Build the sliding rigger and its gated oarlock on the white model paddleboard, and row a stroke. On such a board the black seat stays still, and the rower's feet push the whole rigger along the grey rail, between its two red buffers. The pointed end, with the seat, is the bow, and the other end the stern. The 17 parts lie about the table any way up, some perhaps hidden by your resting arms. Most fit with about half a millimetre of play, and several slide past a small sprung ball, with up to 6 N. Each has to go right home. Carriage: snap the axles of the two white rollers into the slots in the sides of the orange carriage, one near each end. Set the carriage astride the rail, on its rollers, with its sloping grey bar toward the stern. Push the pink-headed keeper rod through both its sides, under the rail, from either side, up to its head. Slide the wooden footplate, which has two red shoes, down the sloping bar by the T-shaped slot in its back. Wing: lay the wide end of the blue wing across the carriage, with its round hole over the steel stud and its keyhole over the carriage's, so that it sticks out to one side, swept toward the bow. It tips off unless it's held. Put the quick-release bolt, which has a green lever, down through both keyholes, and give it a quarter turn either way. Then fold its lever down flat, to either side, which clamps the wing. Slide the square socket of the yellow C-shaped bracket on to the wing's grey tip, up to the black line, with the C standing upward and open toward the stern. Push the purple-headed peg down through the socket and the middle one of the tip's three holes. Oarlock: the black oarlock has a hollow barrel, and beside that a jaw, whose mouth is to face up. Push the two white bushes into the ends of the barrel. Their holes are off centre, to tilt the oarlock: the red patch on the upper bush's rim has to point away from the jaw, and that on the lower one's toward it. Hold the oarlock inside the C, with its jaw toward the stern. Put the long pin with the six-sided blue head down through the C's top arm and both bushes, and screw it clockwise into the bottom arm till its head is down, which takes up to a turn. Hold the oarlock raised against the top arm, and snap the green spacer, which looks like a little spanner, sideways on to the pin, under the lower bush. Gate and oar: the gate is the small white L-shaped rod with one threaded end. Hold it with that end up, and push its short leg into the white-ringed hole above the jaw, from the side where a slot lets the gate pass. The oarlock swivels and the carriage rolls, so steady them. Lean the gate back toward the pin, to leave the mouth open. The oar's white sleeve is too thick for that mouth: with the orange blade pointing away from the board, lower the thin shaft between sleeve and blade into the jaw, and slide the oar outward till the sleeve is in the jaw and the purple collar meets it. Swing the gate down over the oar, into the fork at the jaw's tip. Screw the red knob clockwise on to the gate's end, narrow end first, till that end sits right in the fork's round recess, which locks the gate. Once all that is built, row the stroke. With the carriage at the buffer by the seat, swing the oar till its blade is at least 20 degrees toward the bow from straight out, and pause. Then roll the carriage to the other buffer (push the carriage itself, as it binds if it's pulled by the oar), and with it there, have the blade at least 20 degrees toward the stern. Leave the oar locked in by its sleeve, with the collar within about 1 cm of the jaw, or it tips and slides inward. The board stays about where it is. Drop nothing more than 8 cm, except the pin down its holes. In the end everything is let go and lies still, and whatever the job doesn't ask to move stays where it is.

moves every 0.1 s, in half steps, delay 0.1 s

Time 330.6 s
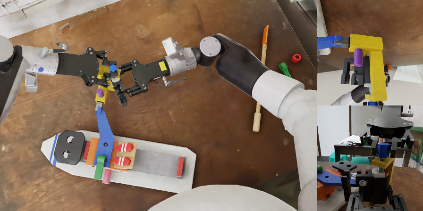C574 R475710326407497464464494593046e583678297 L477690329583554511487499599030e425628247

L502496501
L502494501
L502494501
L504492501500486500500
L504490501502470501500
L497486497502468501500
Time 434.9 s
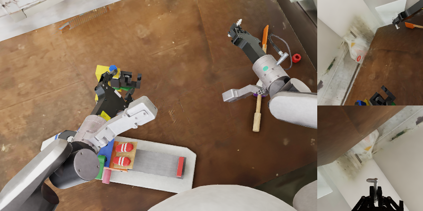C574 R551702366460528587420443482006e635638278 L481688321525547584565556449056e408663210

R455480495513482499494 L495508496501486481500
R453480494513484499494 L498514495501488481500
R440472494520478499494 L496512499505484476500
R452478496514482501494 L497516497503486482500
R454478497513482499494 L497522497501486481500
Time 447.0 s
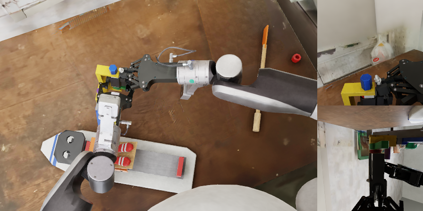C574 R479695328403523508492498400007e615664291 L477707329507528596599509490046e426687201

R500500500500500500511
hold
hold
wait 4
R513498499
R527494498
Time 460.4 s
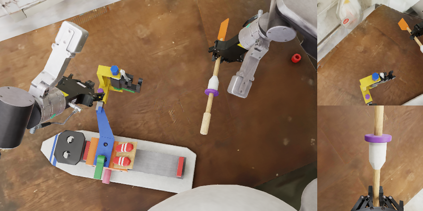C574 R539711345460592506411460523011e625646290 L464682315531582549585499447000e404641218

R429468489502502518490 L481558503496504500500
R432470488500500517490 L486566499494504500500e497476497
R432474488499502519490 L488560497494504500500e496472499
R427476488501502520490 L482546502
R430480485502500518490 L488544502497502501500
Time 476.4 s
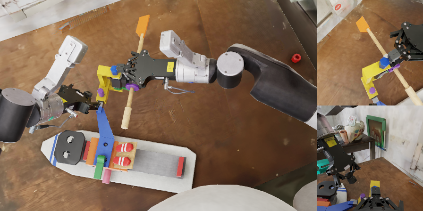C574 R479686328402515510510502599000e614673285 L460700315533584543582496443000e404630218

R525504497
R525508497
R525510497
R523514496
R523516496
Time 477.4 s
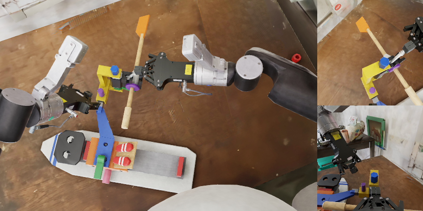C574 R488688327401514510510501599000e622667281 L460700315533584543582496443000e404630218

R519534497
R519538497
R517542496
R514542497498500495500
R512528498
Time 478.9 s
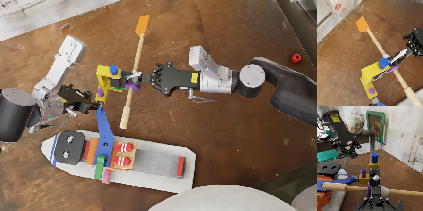C574 R493699326402515510510502599000e623669278 L460700315533584543582496443000e404630218

R503504499
R503504499
R503504499
R503504499
R503504499
R501504498
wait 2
R506496500
R511490500
R508478501
R504470500
R499466502
R496462505
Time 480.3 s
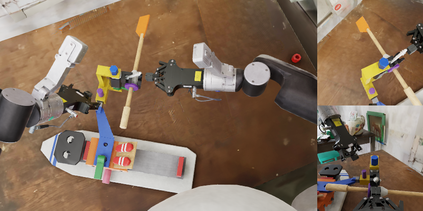C574 R494695326402516510510503599000e625666279 L460700315533584543582496443000e404630218

R491462505
R490466505501498503500
R483476504
R476484506
R474492505
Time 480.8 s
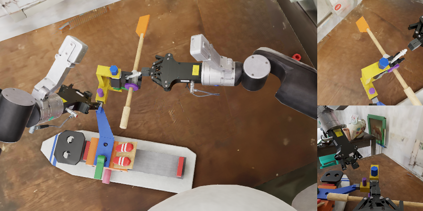C574 R492688327402515509509503600000e624666280 L460700315533584543582496443000e404630218

R476496506
R485506505
R492512503
R502516501
R509516499
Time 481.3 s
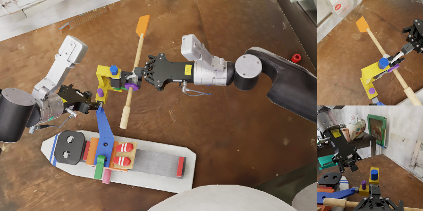C574 R488690327401515509509502600000e621669281 L460700315533584543582496443000e404630218

R512518498
R513522501
R513526499
R513530499
R512528498
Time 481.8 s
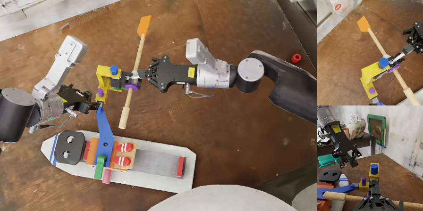C574 R490693327401514509509502600000e622669280 L460700315533584543582496443000e404630218

R509520499
R505512498
R504512500
R504512500
R503514499
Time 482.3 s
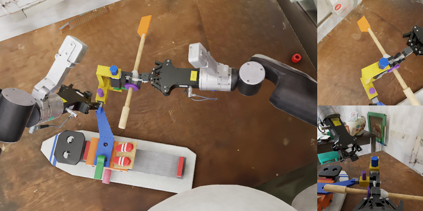C574 R492697327401515509509502600000e622670279 L460700315533584543582496443000e404630218

R501514498e497512492
R500514500
R501508503
hold
hold
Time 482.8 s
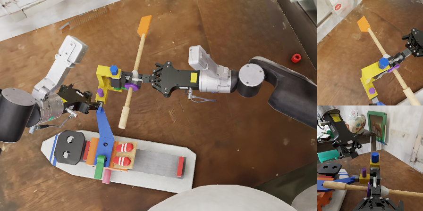C574 R492700327401515509509503600000e622671278 L460700315533584543582496443000e404630218

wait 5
R507494498
R513484499
R525478497
R535478494
R545484496503498497537
R550490498506496496537
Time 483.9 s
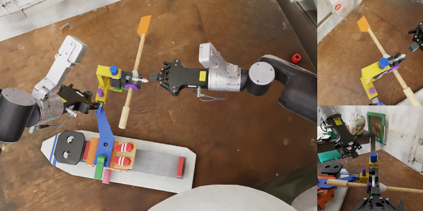C574 R500696326402515509509502600009e627664277 L460700315533584543582496443000e404630218

R559498508516492493528
R566506513522488487509
R568512523527486485500
R568512525529486486500
R542506519516492491500
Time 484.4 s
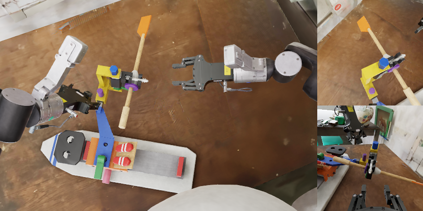C574 R514698329403523502498484599036e632653277 L460700315533584543582496443000e404630218

R543506517516492491500
R557508520524486488500
R542506519517492490500
R540502518517492490500
R555508519525484486500e503492497
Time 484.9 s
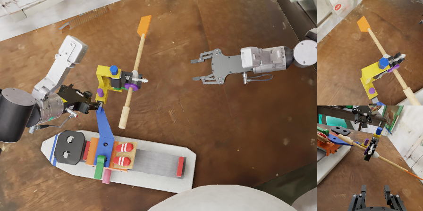C574 R526701333405532497487469594036e634648277 L460700315533584543582496443000e404630218

R539504520516490491500e501498496
R538506517513492490500
R554514517519486484500
R538504519515492489500
R538504519515492489500
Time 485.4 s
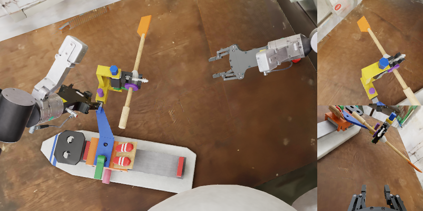C574 R539704337411545493472457586036e634646277 L460700315533584543582496443000e404630218

R555510519522484483500
R536502518515490489500
R536502518513492490500
R555512519519486484500
R536504518515492489500
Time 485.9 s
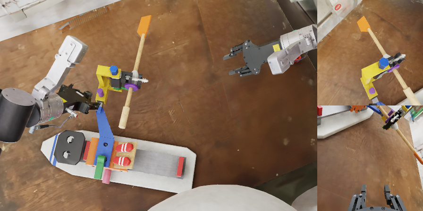C574 R553709341420559490454450574036e634645278 L460700315533584543582496443000e404630218

R534504518511490487500
R552514521517486479500e497512503
R531504521513492488500
R533508515510492487500
R551518518513486479500
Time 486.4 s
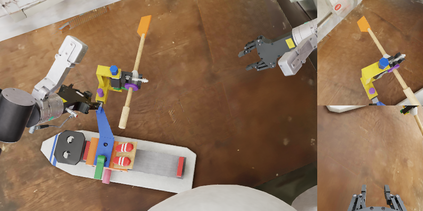C574 R564713344431572490440451563036e633646278 L460700315533584543582496443000e404630218

R532506517510492487500
R532506517511492487500e498490506
R553516519515486478500e497490507
R536506518510492485500
R532506517510492487500
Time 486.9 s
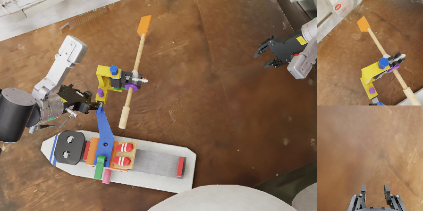C574 R576717348445583492427457553036e632646280 L460700315533584543582496443000e404630218

R552520521513488477500
R535510516508492484500
R531510514506492485500
R550520520508490475500e493500512
R535514516507494483500e494492510
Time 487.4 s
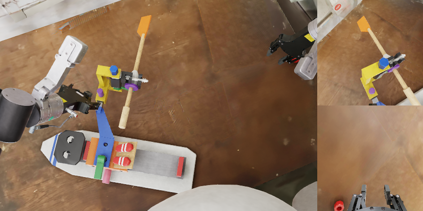C574 R590723352465593494415470543036e631647281 L460700315533584543582496443000e404630218

R533510520507494483500
R551520522507492472500
R532516517505494483500
R525512514503494486500
R533514515505494483500e494492510
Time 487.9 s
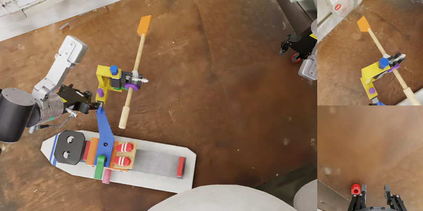C574 R600727356481598497409484538036e630649283 L460700315533584543582496443000e404630218

R527512513504494484500e496488509
R527504513505496487500
R509500510504498495500
R506502507501498496500
R510504506500496494500
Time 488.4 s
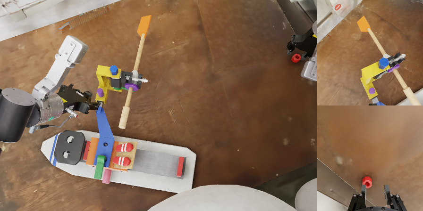C574 R607730358493600499406494534036e629648285 L460700315533584543582496443000e404630218

R509504506502496494500
R506504507502498494500e500488504
R507504505501498496500e500486506
R509498510504498495500
R510498508502498494500
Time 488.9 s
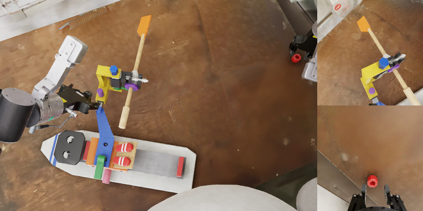C574 R611732359500600500405500532036e628647286 L460700315533584543582496443000e404630218

R503500503
hold
R495498502
R495498502
R495498502
R496498500
R496498500
R496498500
R496498500
R496498500
R497498501
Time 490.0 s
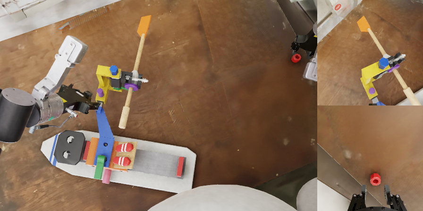C574 R611733360501600500405501531036e628647286 L460700315533584543582496443000e404630218

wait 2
R499508502502502501500
R499518502502506501500
R501528498500508500500
R498530499498506499500
R501524498
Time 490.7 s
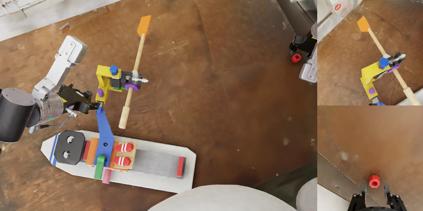C574 R611736360500600501406500535036e627648286 L460700315533584543582496443000e404630218

R501518498
R501516498
R500516500500502500500
R500514500
R501514498
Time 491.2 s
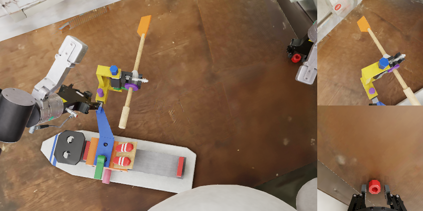C574 R611740360501600501407500536036e626650287 L460700315533584543582496443000e404630218

R501514498e499494504
R501512498e499494504
R503502503500500500488
R503500503500500500488
R499502502500500500467
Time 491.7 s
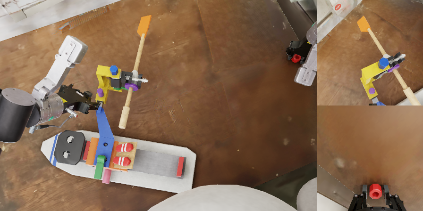C574 R611743360501600501407500536027e626650287 L460700315533584543582496443000e404630218

R499502502500500500473
R500502500500500500478
R500500500500500500478
R498500499500500500478
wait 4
R502488501
R502474501
R496460500504500501490
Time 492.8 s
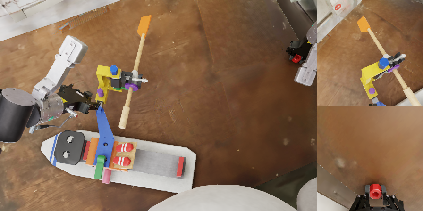C574 R611741360501600500407501536022e626649287 L460700315533584543582496443000e404630218

R489454500505498504490
R471462493508492512490
R449468486514488519490
R444476478517488522490
R443482475517486522490
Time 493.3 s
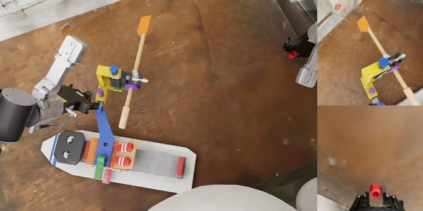C574 R600731358486598511406483529022e632640281 L460700315533584543582496443000e404630218

R468492479510490513490
R463490479509490514490
R443486480515488521490
R460490482509490514490
R461490478509490514490
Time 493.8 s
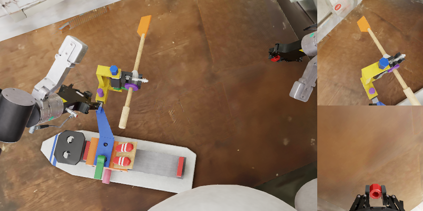C574 R588728354470593519407466518022e636632276 L460700315533584543582496443000e404630218

R442484479515488521490
R461492480509490514490
R460490482511490515490
R443484482517488522490
R459492479509490514490
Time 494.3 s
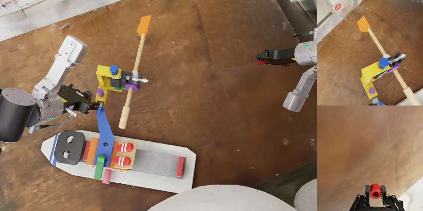C574 R573724349450582528415448502022e637626273 L460700315533584543582496443000e404630218

R459492479509490514490
R441484481516488524490
R456490481510490517490
R459492479509490514490
R442484479515488521490
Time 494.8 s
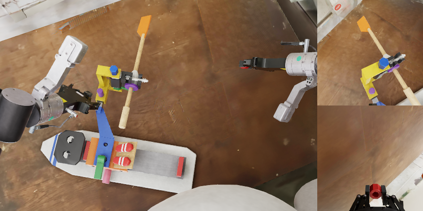C574 R561720345435570531425436488022e637625272 L460700315533584543582496443000e404630218

R454492480510490517490
R452492479510488517490
R440484478515486523490
R452490481509490516490
R453492482509490516490
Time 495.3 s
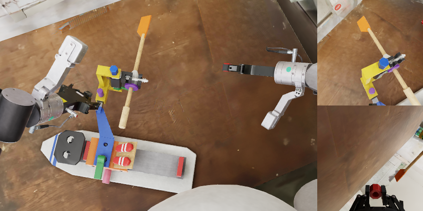C574 R549717341422555531438427473022e637628273 L460700315533584543582496443000e404630218

R440484478516488524490
R453492482510490517490
R452492479509490516490
R441484481515488521490
R453492482510490517490
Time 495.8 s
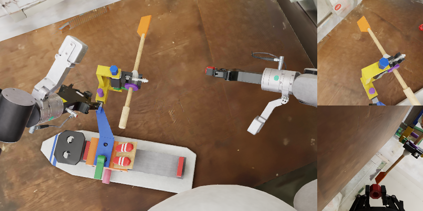C574 R534712336410534529456421457022e635635277 L460700315533584543582496443000e404630218

R455492484510490517490
R443486482515488521490
R453490483510490517490
R453492482510490517490e488554502
R443486480515488523490e482568502
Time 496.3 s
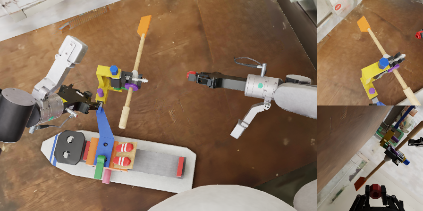C574 R522708332404516522474422443023e632645280 L460700315533584543582496443000e404630218

R458496481508492518490
R456494485510492517490
R449486486514490519490
R451484487510490517490
R462486493509494514490
